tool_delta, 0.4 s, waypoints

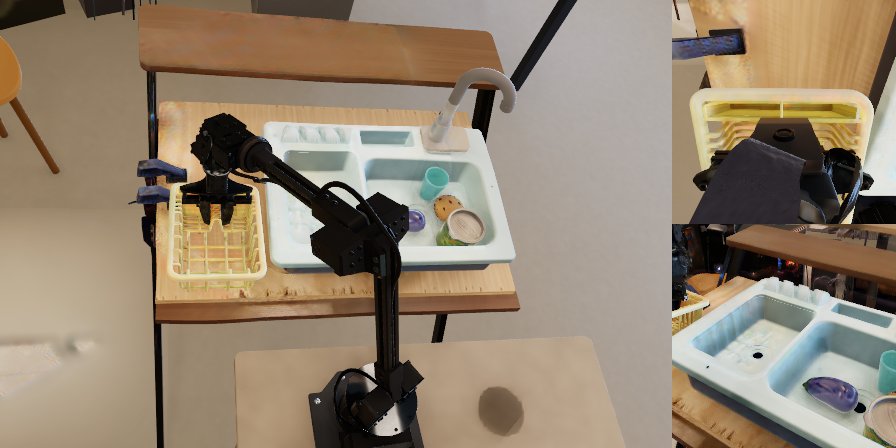R -18 827 490, 3 98 -22, 99 0 12, 19. Camera 881, 17 85 51, 98 -19 0

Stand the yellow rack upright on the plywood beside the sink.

R509501550500498498481
